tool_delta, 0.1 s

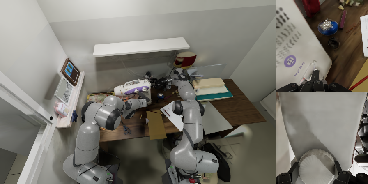R 92 932 858, -97 1 -25, 25 -7 -97, 63. L 50 1045 726, 44 69 57, 68 16 -72, 0. Camera 1159, -2 77 63, 100 3 0

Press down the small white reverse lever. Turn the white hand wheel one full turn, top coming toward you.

R498500499500499434488 L487505513500499501500
